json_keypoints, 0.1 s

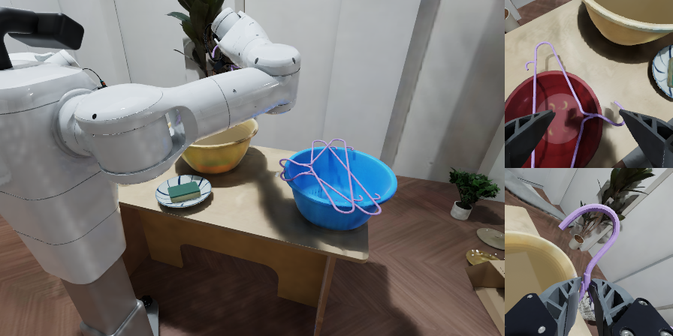R 672 -34 435, 76 43 -49, 66 -51 55, 14. L 444 373 220, 37 -21 -90, -50 -87 0, 78. Camera -286 -516 637, 79 33 -51, 38 -92 0
{"right": {"points": [581.6, -86.1, 494.4, 661.0, -25.4, 425.8, 683.5, -43.0, 444.9]}, "left": {"points": [399.4, 397.9, 328.5, 420.0, 330.1, 219.9, 468.6, 415.1, 220.2]}}

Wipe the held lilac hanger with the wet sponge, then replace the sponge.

{"right": {"points": [584.5, -56.7, 463.6, 672.9, 2.8, 407.4, 685.2, -8.2, 418.8]}, "left": {"points": [391.0, 363.1, 323.5, 408.3, 294.9, 214.5, 459.7, 379.3, 214.6]}}
